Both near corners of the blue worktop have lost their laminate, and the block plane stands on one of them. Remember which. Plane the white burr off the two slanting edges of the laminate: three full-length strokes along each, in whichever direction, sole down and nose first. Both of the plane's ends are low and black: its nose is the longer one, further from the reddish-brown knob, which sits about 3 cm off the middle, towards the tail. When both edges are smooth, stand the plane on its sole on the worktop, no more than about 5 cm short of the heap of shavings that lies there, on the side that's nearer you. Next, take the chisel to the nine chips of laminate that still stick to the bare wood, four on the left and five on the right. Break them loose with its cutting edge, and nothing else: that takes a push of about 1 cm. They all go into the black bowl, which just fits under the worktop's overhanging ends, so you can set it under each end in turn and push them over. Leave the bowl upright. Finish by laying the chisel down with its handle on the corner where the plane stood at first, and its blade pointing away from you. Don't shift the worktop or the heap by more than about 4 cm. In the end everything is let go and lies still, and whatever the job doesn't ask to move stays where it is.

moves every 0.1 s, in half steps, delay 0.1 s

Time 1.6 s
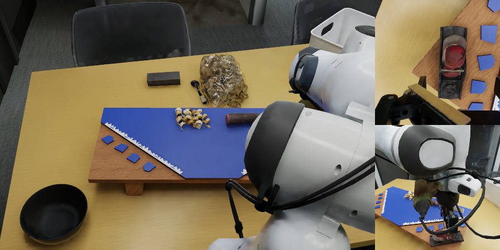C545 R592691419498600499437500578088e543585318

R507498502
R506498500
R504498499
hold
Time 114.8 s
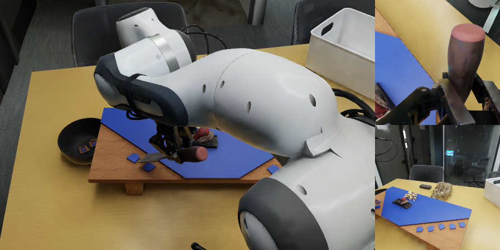C545 R499674397527594479437501423034e539586310

R502496496
R502496496
R502498496
R499500496
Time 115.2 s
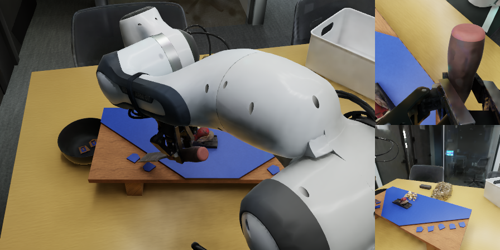C545 R499673397526594479436500423034e540586309

hold
hold
hold
hold
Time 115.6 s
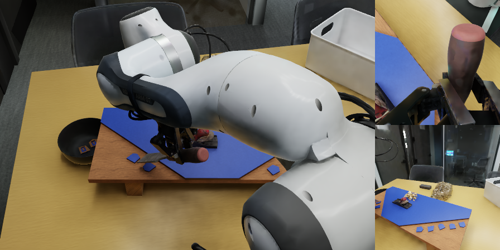C545 R499673396526594479437500422034e540586309

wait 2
R500512503
R498526504499500499490
R497534506
R494536506
R487530512
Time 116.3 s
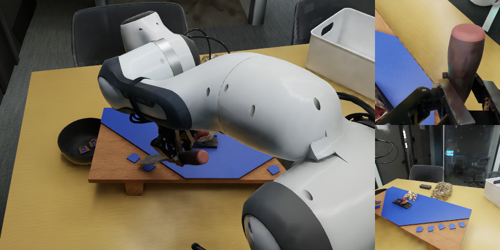C545 R499677396525595479437500422034e540586309

R480522519
R468514528
R461508534
R441504551
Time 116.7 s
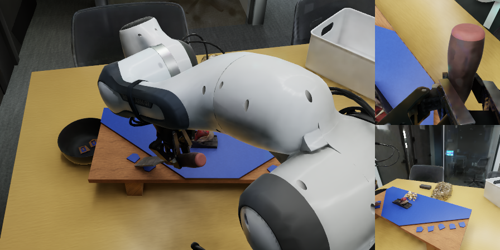C545 R497679398525595480438499422034e539586312

R423502565499504496490
R409502576497504494490
R403504581497504494490
R405504585497504494490
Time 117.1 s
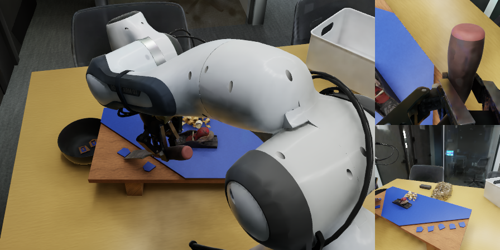C545 R488679404524595480438499422034e535585321

R406504587496504493490
R409502587496502493490
R413502586497502491490
R416500583496502490490
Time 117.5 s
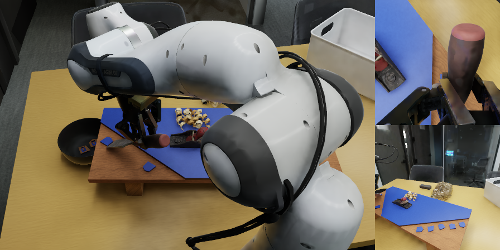C545 R475680415522595480438498422034e529587335

R416498580496502490490
R436466564496504490490
R455436548496504490490
R527430496495504486490
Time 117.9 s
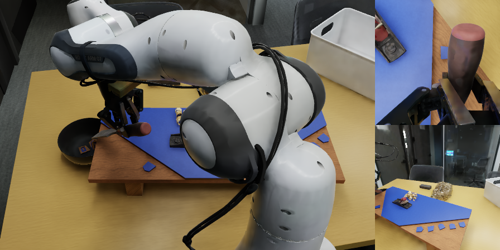C545 R463679424522595479438498422034e523590346

R588434450493502484490
R635456410496502484490
R663472384497500489490
R680486364499500493490
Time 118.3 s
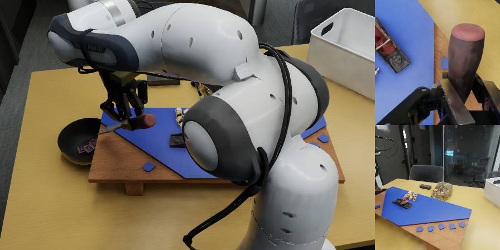C545 R471671420526594476437498423034e525589342

R682492352
R678502347
R673510349
R634524380
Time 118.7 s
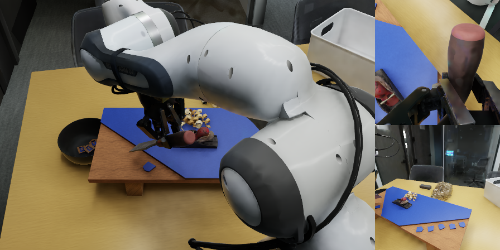C545 R495669402529592475436499423034e536585320

R596532412
R554528452
R526520478
R513512496
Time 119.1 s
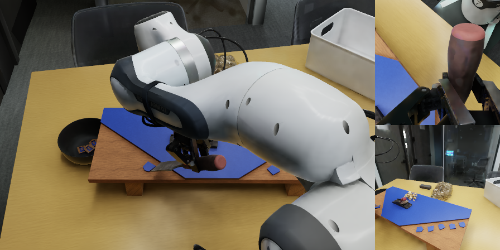C545 R509672389528593476436499423034e544588302

R507504502
R507502504
R506498503
R504498504
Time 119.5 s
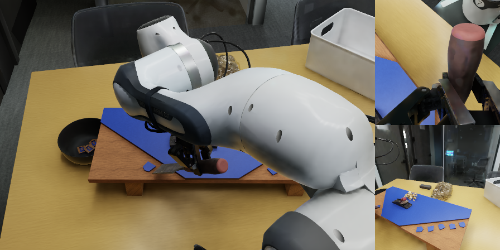C545 R510674388528593476436499423034e545588301

hold
hold
hold
hold
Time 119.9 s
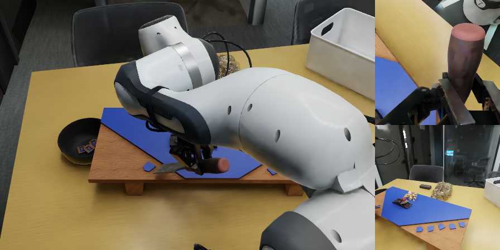C545 R510674389528593476437499423034e544588300

hold
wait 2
R499510501501500501490
R499524501503500503490
R497532503
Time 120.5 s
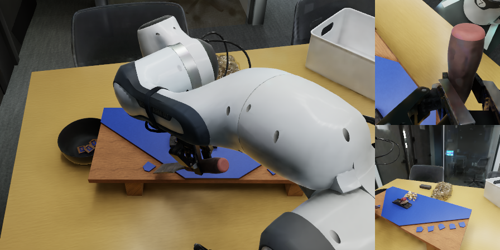C545 R510674389528593477437500423034e544588300

R497538500
R490532504
R481526512
R470520520
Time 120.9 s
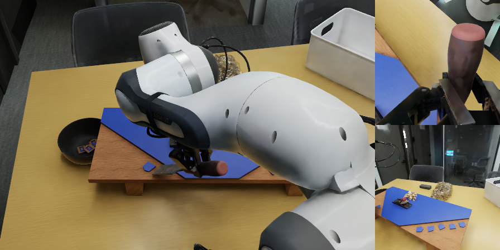C545 R509677390527594478437500422034e544588301

R460516527
R441510542
R424508556
R409508567
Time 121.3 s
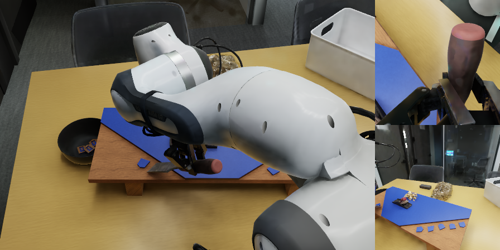C545 R506679393527594480439500421034e542587305

R404510570496506498490
R402510571496506498490
R401510573496506498490
R402508571496506498490
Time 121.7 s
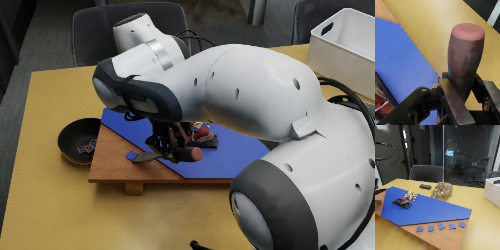C545 R494679403527594480439501421034e537585317

R402506571496506498490
R402506571496506496490
R405506571496506496490
R408506568496506493490
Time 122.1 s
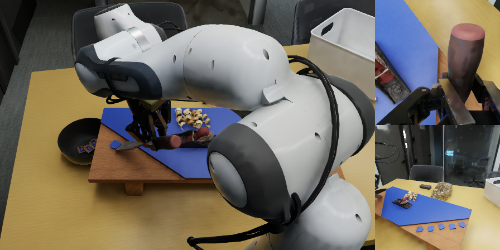C545 R481679413524595480439499421034e531586331

R412506567495506491490
R415504567496506490490
R416504569496504490490
R435474554497504489490
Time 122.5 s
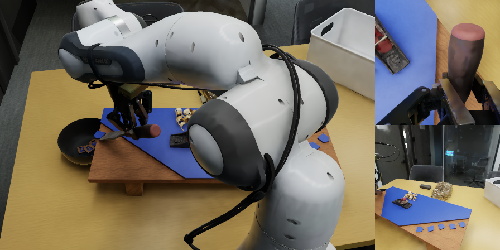C545 R469680423523595479438498421034e525589344

R454442538497504489490
R474446519497506489490
R487460510499506490490
R493484501499504490490
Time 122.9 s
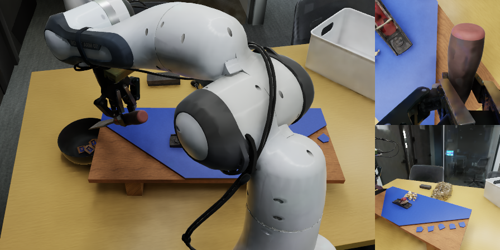C545 R462674429523595479438497421034e521593351

R497500497497504489490
R497508494497504489490
R496508496497504489490
R496506498500504492490
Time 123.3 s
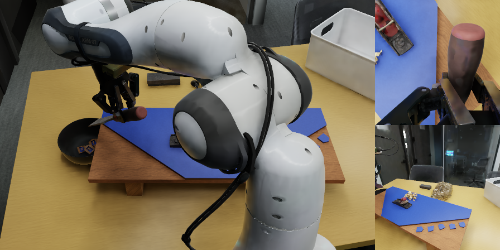C545 R462672429524594478438498422034e520593352

R497502500500502494490
hold
R504496502
R504496502
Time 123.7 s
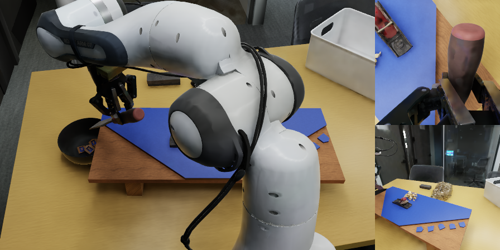C545 R461673428527594477437499423034e519594354

R504498502
R503500497
hold
hold
